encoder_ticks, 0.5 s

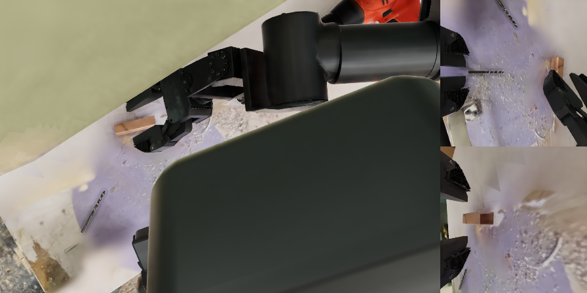R joints -25 -35 57 -117 153 -47 -12, 351 67 30, 25 69 -68, -94 33 0, 49. L joints 57 17 -19 -152 4 52 16, 166 120 16, 56 -13 -82, -24 -97 -1, 12. Camera 121 39 824, 14 -9 -99, -55 -84 0
1763,1650,2701,713,3788,1508,1909,49,2692,2242,1831,322,2095,2644,2234,12

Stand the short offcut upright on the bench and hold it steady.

1741,1676,2721,750,3796,1495,1902,48,2595,2227,1828,329,2170,2748,2282,12
